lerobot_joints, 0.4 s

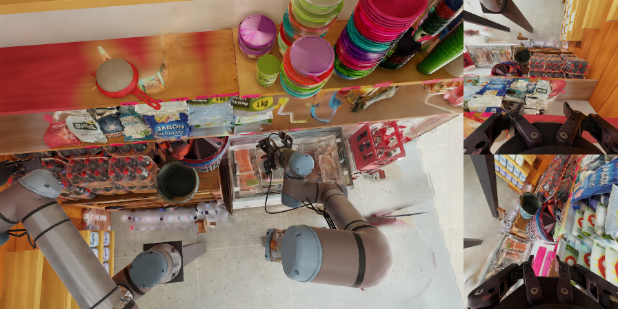R joints 79 -90 150 -173 -66 60, 421 -147 81, 43 32 -84, 79 31 53, 51. L joints 123 -109 100 -107 -105 28, 347 603 452, 50 -1 -87, -2 100 -2, 88. Camera 85 14 1264, 27 -2 -96, -9 -100 0
{"right_j1.pos": 78.5, "right_j2.pos": -90.3, "right_j3.pos": 150.4, "right_j4.pos": -173.3, "right_j5.pos": -66.0, "right_j6.pos": 60.0, "right_grip.pos": 58, "left_j1.pos": 122.8, "left_j2.pos": -108.6, "left_j3.pos": 100.1, "left_j4.pos": -106.6, "left_j5.pos": -105.4, "left_j6.pos": 28.4, "left_grip.pos": 100}

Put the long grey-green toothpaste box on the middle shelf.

{"right_j1.pos": 67.2, "right_j2.pos": -62.2, "right_j3.pos": 148.7, "right_j4.pos": -187.2, "right_j5.pos": -71.6, "right_j6.pos": 55.3, "right_grip.pos": 57, "left_j1.pos": 122.8, "left_j2.pos": -108.6, "left_j3.pos": 100.1, "left_j4.pos": -106.6, "left_j5.pos": -105.4, "left_j6.pos": 28.4, "left_grip.pos": 100}
